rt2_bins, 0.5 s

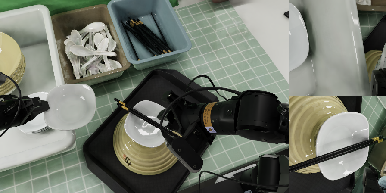R 180 -88 235, 44 41 -80, 64 49 60, 27. L 318 182 209, 39 -58 -72, -18 -81 56, 3. Camera 7 21 749, 43 -14 -89, -31 -95 0

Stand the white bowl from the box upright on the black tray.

0 123 125 133 117 108 155 184 108 85 130 128 127 105 255
